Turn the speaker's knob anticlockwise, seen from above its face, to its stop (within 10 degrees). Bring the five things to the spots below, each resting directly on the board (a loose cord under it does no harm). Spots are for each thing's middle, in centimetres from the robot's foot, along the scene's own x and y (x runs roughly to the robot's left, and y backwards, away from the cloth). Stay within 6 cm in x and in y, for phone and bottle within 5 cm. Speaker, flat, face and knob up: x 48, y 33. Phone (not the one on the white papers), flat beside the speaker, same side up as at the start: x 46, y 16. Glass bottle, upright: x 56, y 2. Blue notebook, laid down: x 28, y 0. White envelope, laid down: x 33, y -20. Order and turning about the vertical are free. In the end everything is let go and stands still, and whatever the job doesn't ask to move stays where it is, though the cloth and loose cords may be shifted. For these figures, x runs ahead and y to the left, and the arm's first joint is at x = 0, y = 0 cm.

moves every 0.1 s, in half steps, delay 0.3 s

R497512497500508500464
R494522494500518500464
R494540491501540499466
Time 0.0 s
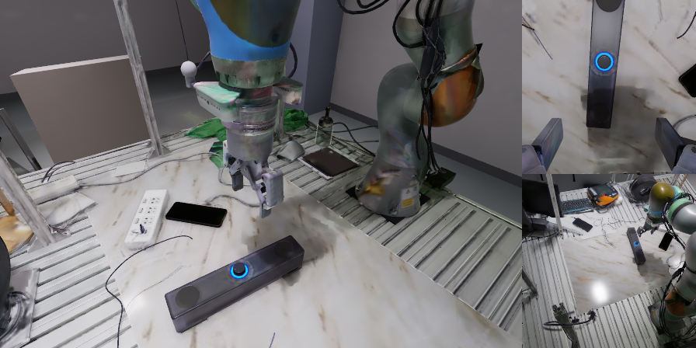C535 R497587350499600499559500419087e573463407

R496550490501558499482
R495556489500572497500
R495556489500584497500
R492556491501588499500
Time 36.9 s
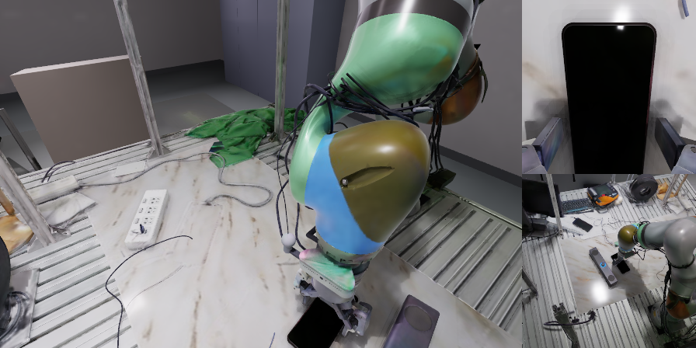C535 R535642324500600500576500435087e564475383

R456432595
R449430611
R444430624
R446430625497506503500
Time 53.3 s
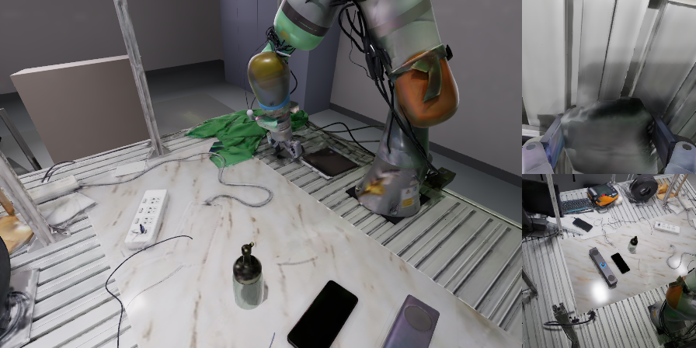C535 R527644484522595523574500432080e551473437

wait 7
R500488500
R500478500
R497468500
R494464500501500501460
R494474500500500503460
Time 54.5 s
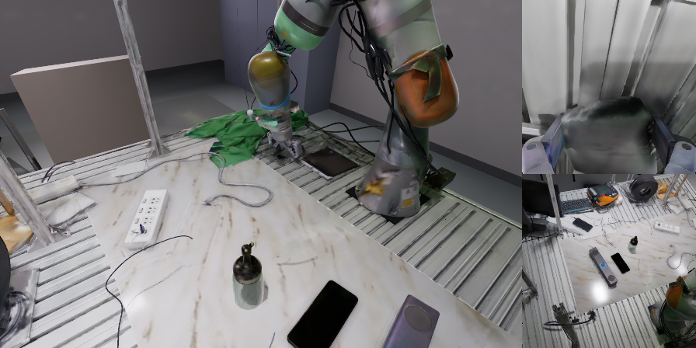C535 R527643484522595523574499432078e552472436

R494488500500500503460
R499496499500500500460
R497498500500500500460
R497498500500500500460
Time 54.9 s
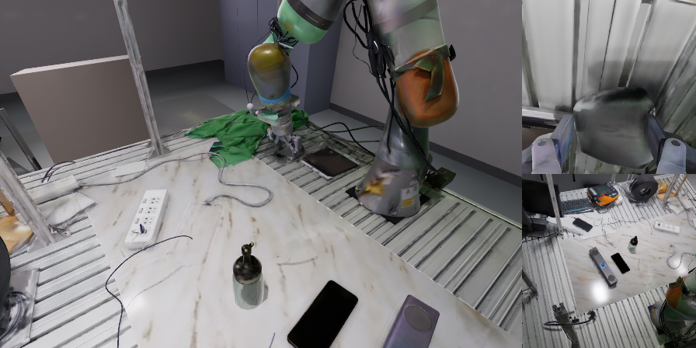C535 R527638484522595524574500432065e555470435

R497498500500500500460
R497500500500500500473
R499500499500500500488
hold
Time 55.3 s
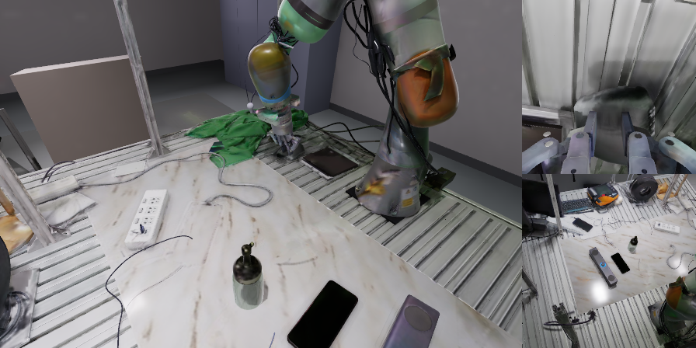C535 R527638484522595524574500432019e556470435

hold
hold
R492498494497502503540
R485494490494506506540
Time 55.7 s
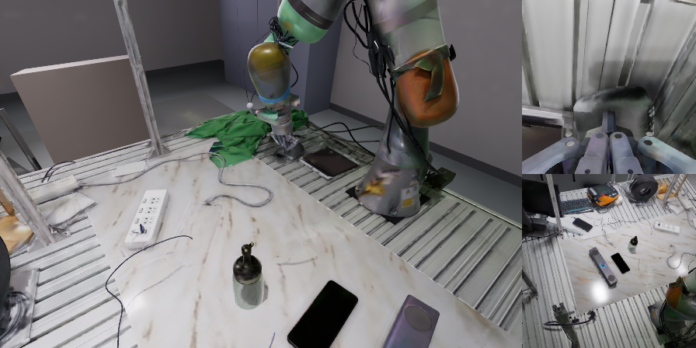C535 R527638484522595524574500432000e556469435

R482492493493508507540
R482490495496508507540
R490494498499506504540
R496496501499502501540
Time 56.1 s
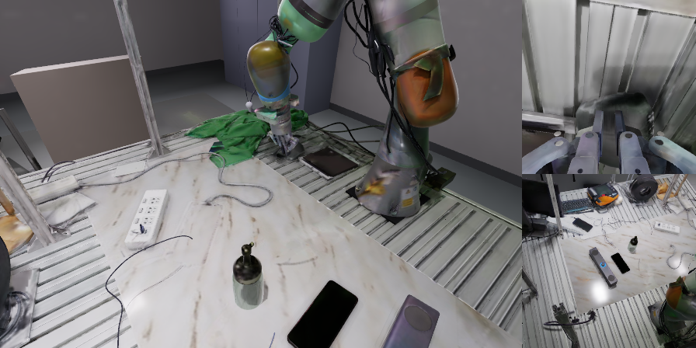C535 R525638482521596520572499431020e556469436

R500514503500500500535
R500528503500500500522
R506538503500500500509
R510540507
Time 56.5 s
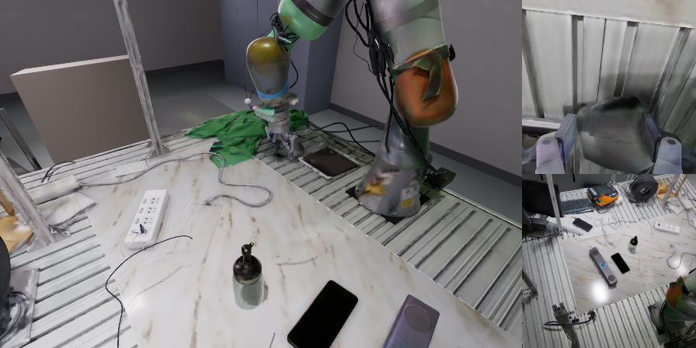C535 R523637482519596518570500428072e557469437

R518526513
R522512520
R521504522
R521502522
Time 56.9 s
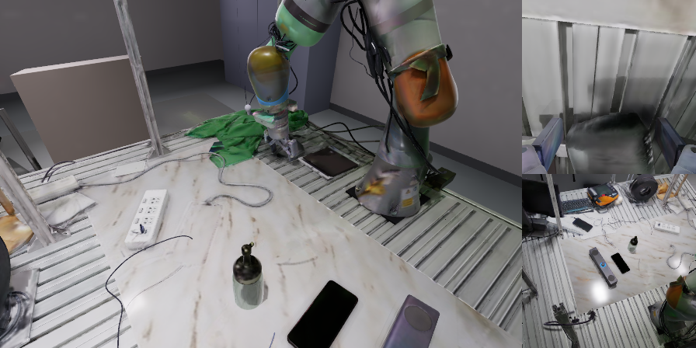C535 R523643482518597518570500429087e553471439

R514502514501500499486
R508500509501500499486
R504500504500500500487
R503502503500500500493
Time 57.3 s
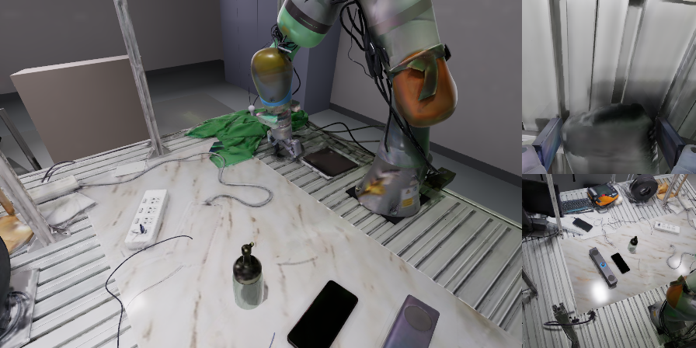C535 R526645485518597518570500428087e553472440

R503502503500500500493
R504500501500500500493
hold
hold
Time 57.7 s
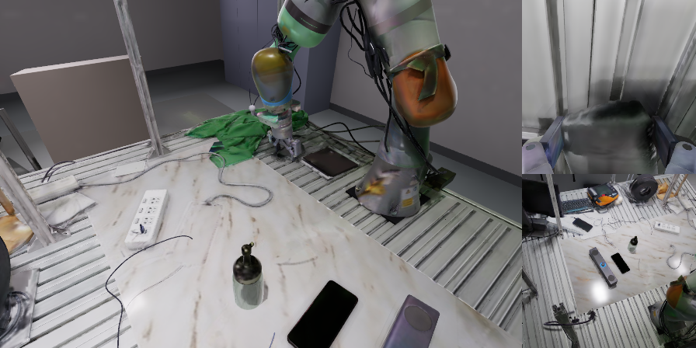C535 R526645486518597519570500429080e553472440

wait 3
R491500503
R482500504
R472502505
R467502504
R469502502
R469502502
R480502500
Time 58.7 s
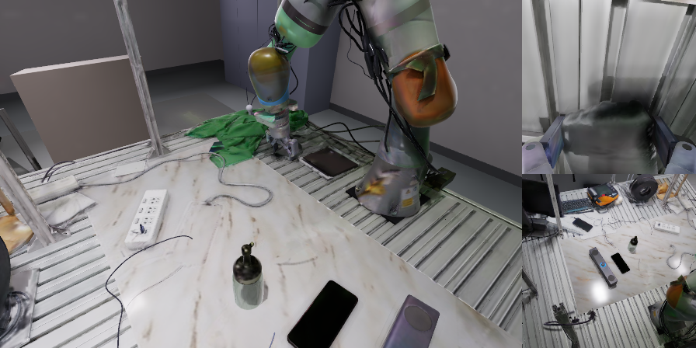C535 R523644487519596519570500428080e551473441

R489502497
R496500496
R496500496
R496500496
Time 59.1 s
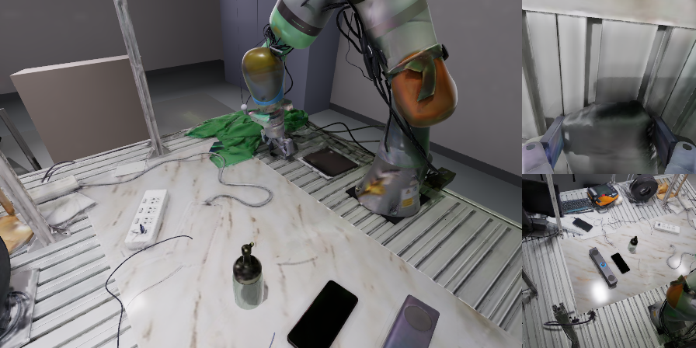C535 R519644488519596519570500428080e550474441

R497500497
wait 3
R497500500500500500514
R497500500500500500507
R499500499500500500507
hold
hold
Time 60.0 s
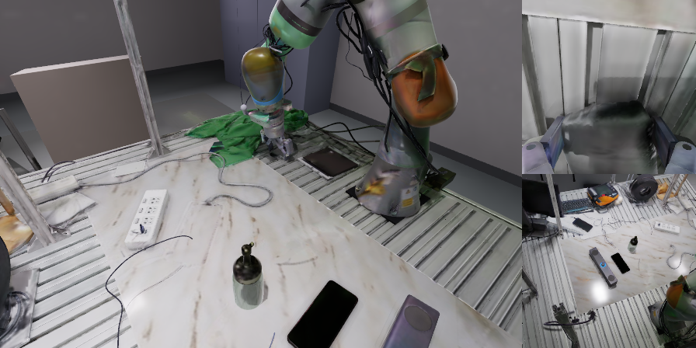C535 R519644487519596518570500429083e550474441

hold
R500500500494496506500
R500500500487490513500
R506498503484488515500
R507498502483488517500
R506500500484490515500
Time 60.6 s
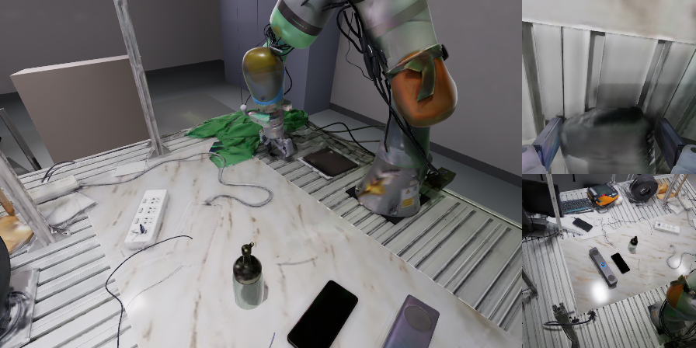C535 R518645486515597516573500431087e551474443

R508500503484492512500
R506500503490496507460
R504500504497502503460
R500500500501500501460
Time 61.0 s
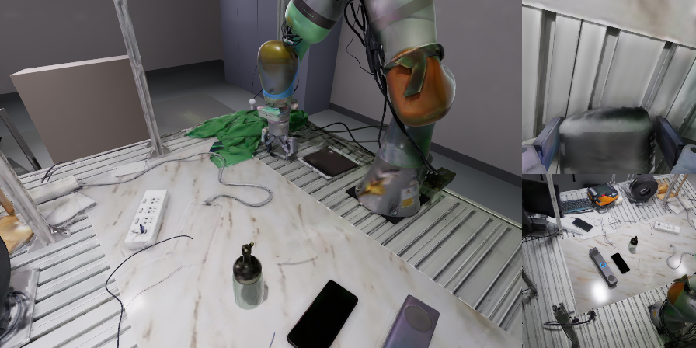C535 R518645486504600505579500439087e560471451

R503496500500500500460
R506496500500500500460
R501496501500500500460
hold
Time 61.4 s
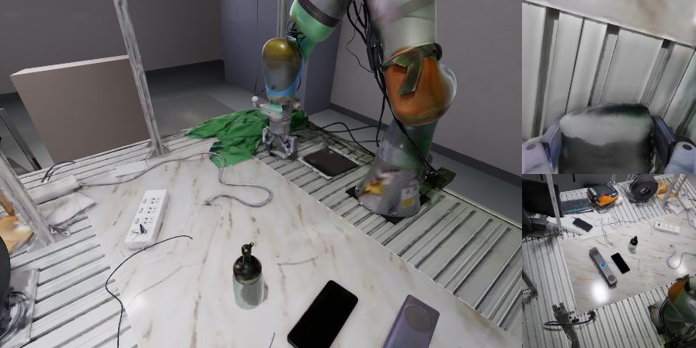C535 R518645486501600503579501439080e563470455

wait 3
R500488503
R500476503
R497464503
R497460503
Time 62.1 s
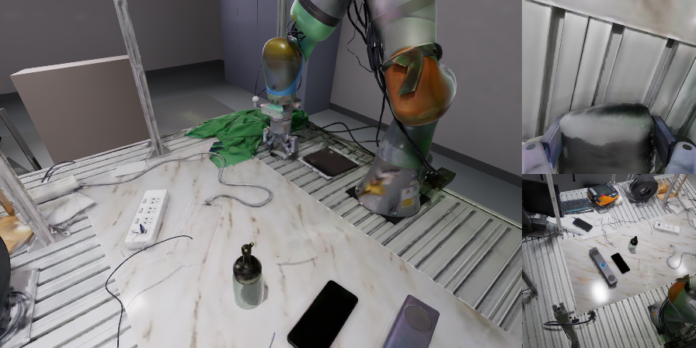C535 R519644486502600503580500439080e564470454

R496474504
R496490504
hold
hold
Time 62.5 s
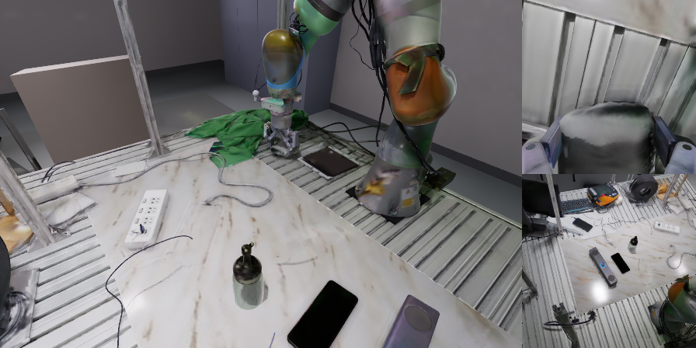C535 R519639486502600503580500439080e567468452

R492494486
R485490470
R466482441501500501490
R455476422
R446474407501500501490
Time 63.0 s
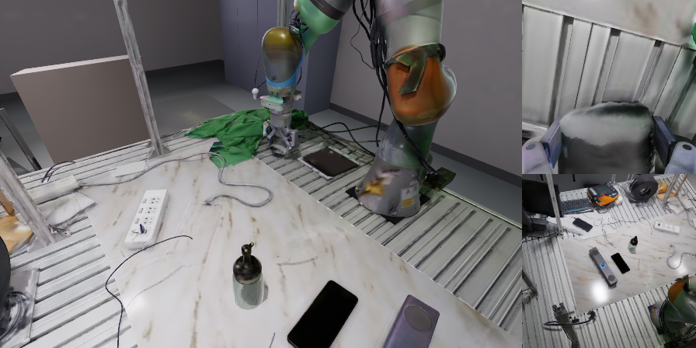C535 R518637485502600503579500439080e568467450

R443476404503502503490
R449478402504500501490
R456480397504500501490
R465486392
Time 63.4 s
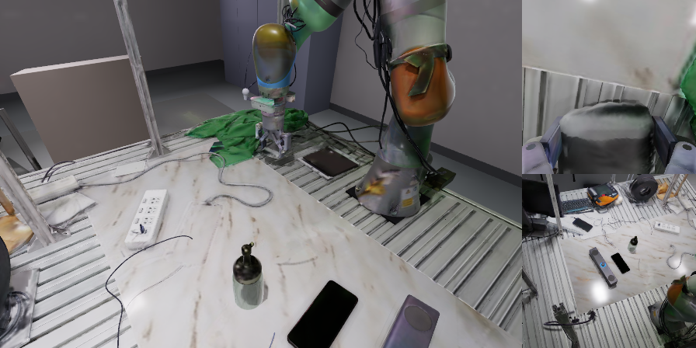C535 R510633470501600503576501436080e567465443

R472490391504500501490
R483494388504502501490
R489498385504500501490
R502502387503500500490
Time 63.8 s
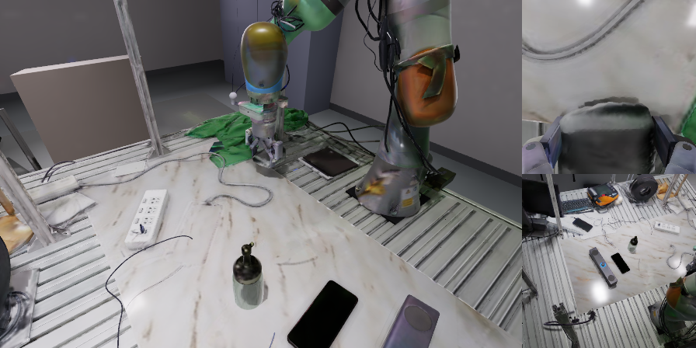C535 R502630450500600506574504433080e567464434

R507506387503500500490
R512512388
R516518387503498500490
R520530397
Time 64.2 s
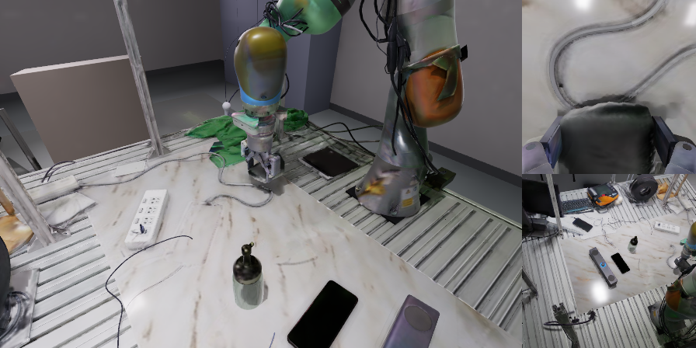C535 R500629428499600508571506430080e566464426

R524538404
R521546441
R515550469
R510540493
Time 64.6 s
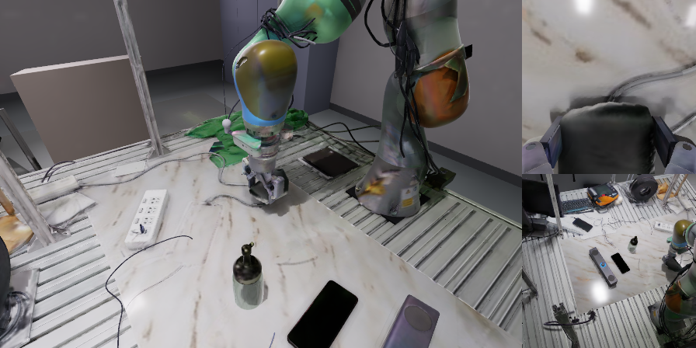C535 R502633408498600509570508429080e563465418

R508530500
R504516501
R506508503
R503504503
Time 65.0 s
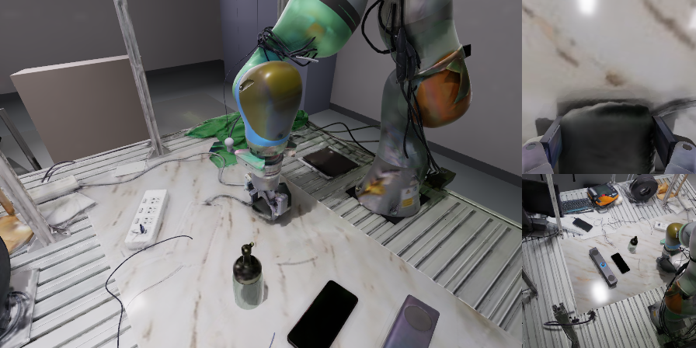C535 R504640401499600509571507430080e558468414

R503502503
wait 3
R500502500500502500514
R500500500500502500507
R500500500500500500507
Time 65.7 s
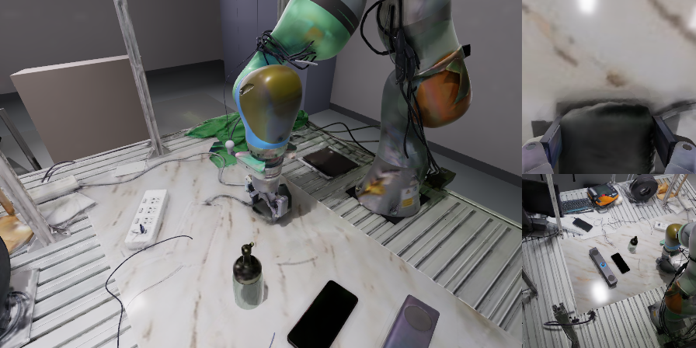C535 R504642402499600509571507430080e557469414

R500500500500500500505
hold
hold
R500484500
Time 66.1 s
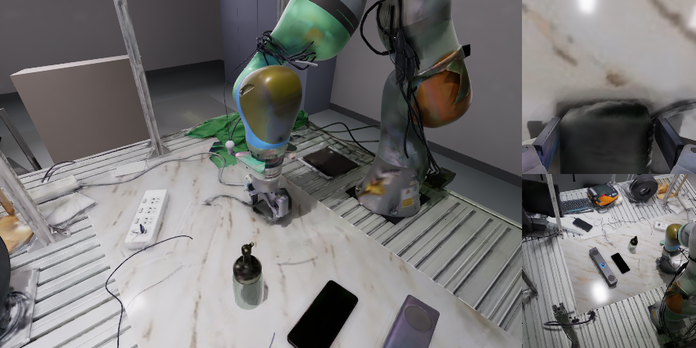C535 R504642402499600509571507430087e557469413

R500466500
R488452514
R478446529
R462452567500508500500
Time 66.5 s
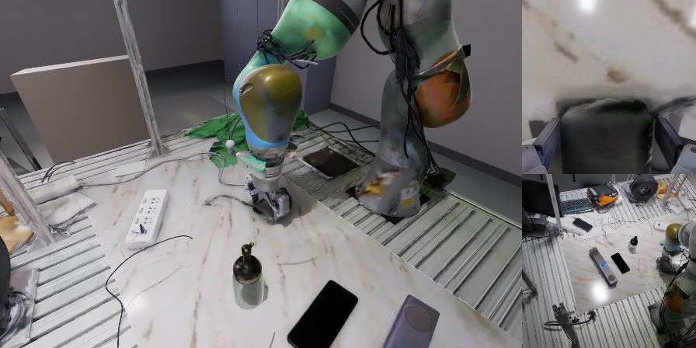C535 R505640402500600510571507430087e558468414

R449458594501510499500
R440468619501514499500
R437472628501516496500
R437480633502518493500
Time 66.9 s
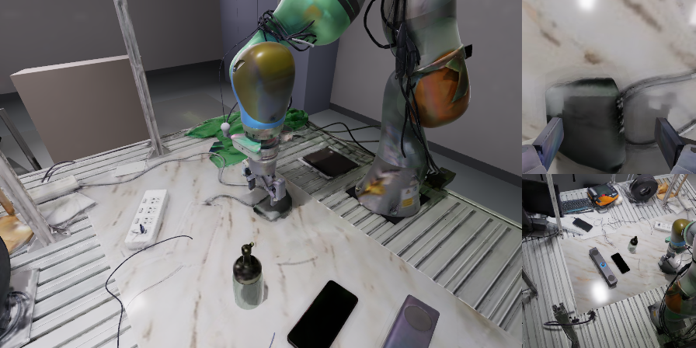C535 R501631411501599510571507430087e562466419

R436484632502518493500
R437490633502520493500
R436492635502520493500
R437496636502518493500
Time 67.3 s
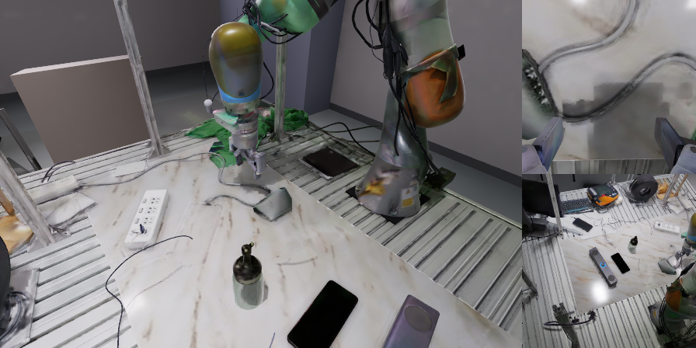C535 R490626435506599511565505424087e557468426

R437498633502518493500
R437504633502518493500
R436508632500516494500
R434518631501514496500
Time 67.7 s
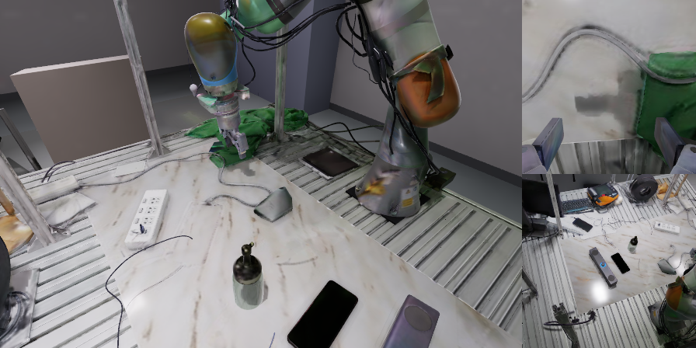C535 R478624460513599511556502417087e546476435

R433526632501514496500
R440544608500510497500
R448556590500506497500
R468552556
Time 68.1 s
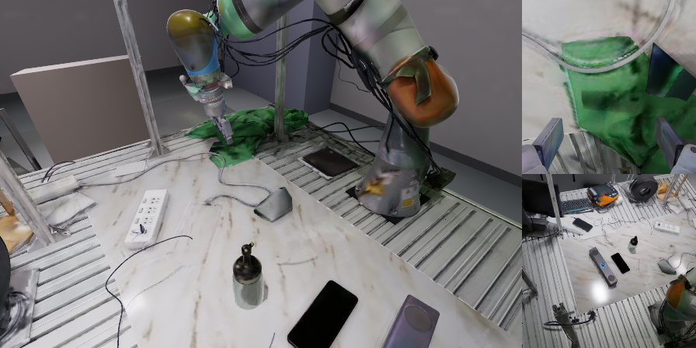C535 R465624485518598510547501412087e533489445

R477542536
R490522518
R497508508
hold
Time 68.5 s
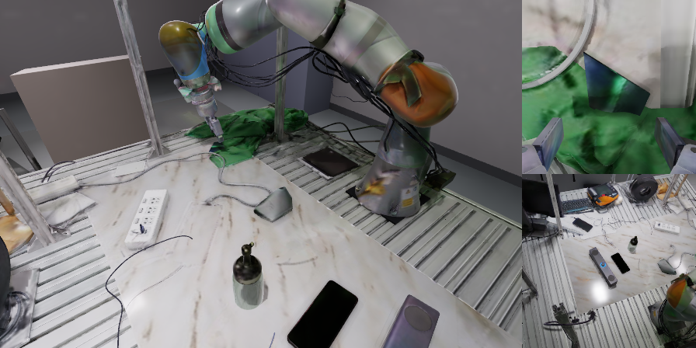C535 R456633500520598510545500410087e523505454

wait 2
R500514503
R500528503
R501538501
R503540500
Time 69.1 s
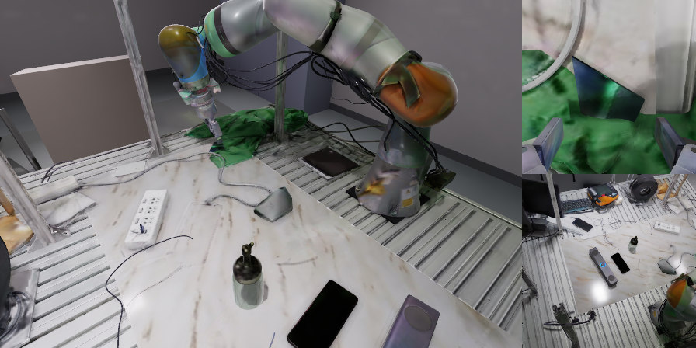C535 R455635501520598510544500410087e522508455

R503532500
R504524499
R503512500500502500477
R501506499500502500477
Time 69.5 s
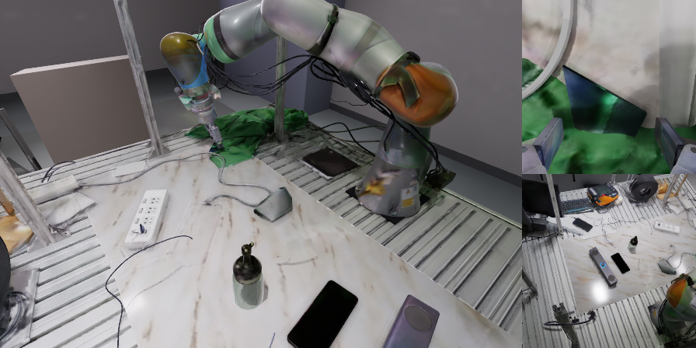C535 R455641502520598510545500410087e521511456

R500504500500500500478
R501506499499500499491
R504506499499500499494
R504508499
